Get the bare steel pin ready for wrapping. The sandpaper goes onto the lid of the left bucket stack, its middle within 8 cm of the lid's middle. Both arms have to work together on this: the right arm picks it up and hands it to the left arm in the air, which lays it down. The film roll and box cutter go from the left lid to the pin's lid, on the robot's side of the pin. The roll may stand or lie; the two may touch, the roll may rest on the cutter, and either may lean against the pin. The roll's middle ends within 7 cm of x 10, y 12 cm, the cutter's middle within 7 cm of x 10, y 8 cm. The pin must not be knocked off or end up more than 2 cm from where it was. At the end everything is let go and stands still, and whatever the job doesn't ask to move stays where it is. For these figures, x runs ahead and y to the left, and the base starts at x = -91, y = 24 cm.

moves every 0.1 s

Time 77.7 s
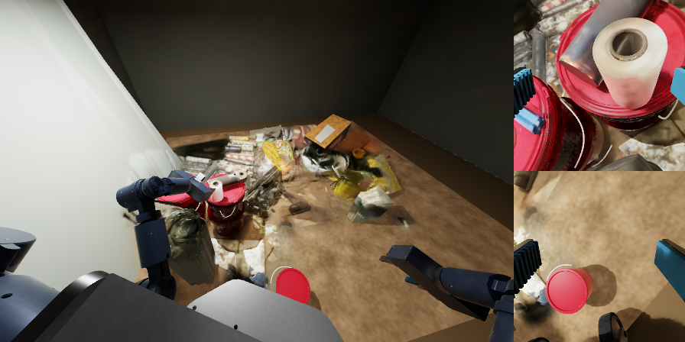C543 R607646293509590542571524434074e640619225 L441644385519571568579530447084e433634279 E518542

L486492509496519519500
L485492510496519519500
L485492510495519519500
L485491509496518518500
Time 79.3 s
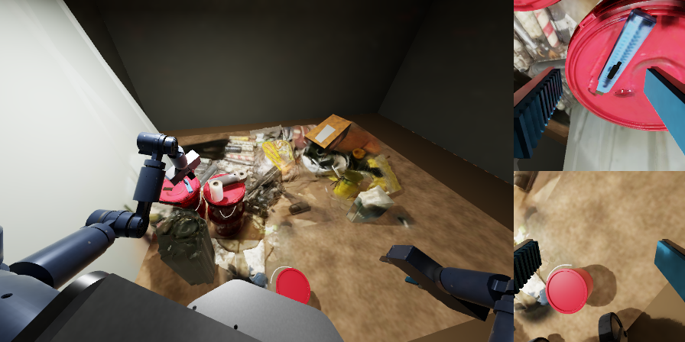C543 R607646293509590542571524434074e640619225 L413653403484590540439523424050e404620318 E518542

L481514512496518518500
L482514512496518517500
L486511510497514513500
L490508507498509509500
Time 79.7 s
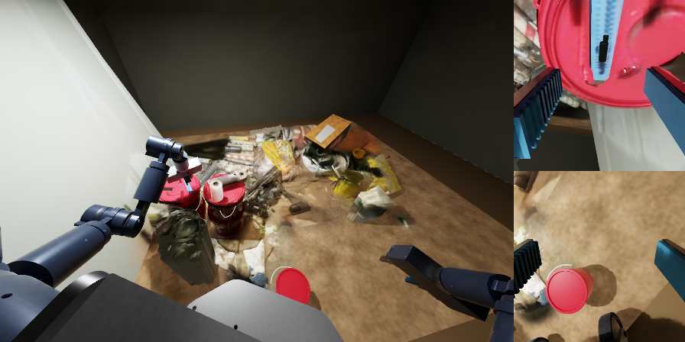C543 R607646293509590542571524434074e640619225 L405660408471586541417500444050e401619318 E518542

L495503503499504505500
hold
hold
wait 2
L496510509499501499495
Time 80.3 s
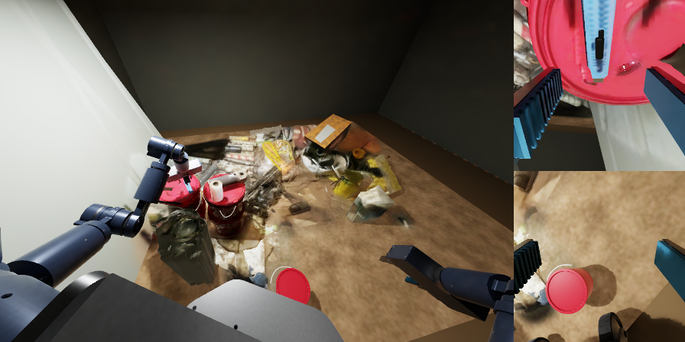C543 R607646293509590542571524434074e640619225 L404661410470586541416497446049e400619319 E518542

L492520518499503499495
L492522518
L492523515499501499500
L494518511
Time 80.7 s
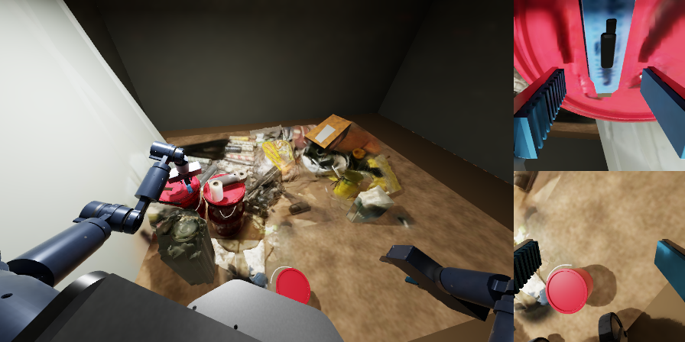C543 R607646293509590542571524434074e640619225 L401671417472587541415497448046e400617320 E518542

L496513508
L497510506
L497507504
L499503502
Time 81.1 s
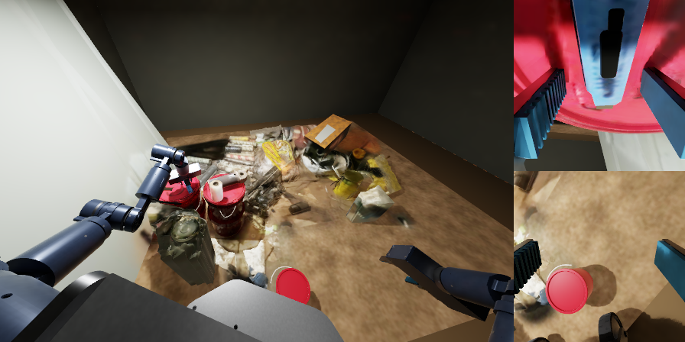C543 R607646293509590542571524434074e640619225 L399675419472587541415497448046e400616321 E518542

hold
L500500500500500500491
L500500500500500500491
L500500500500500500483
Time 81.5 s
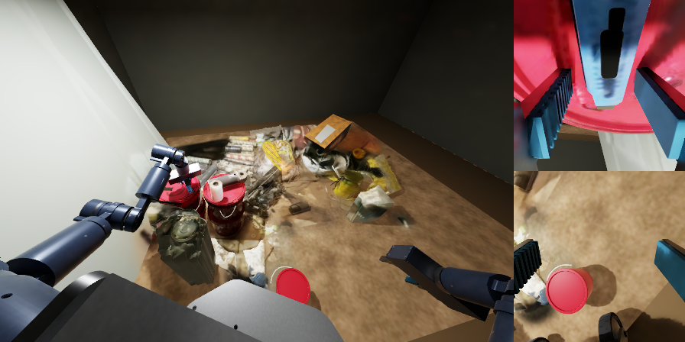C543 R607646293509590542571524434074e640619225 L399675419472587541415497448033e400616321 E518542

L500500500500500500483
L500500500500500500483
L500500500500500500484
L500500500500500500485
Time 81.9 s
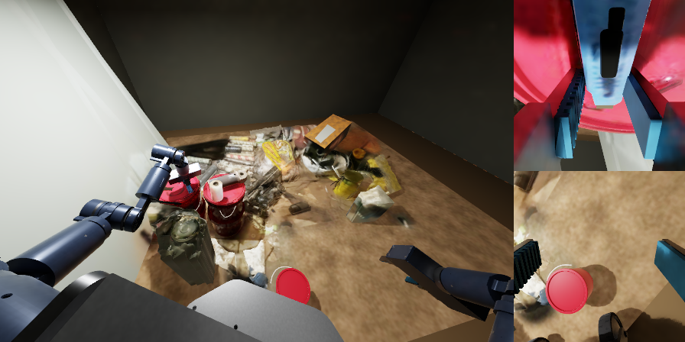C543 R607646293509590542571524434074e640619225 L399675419472587541415497448023e400616321 E518542

L500499500500500500491
L500499500500500500491
L500500500500500500491
hold
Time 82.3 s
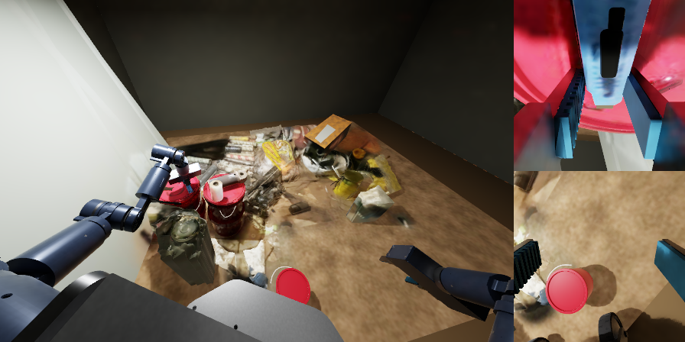C543 R607646293509590542571524434074e640619225 L399675419472587541415497448023e400616321 E518542

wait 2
L500483498
L501467496
L509459495500505500490
L517454495500510500490
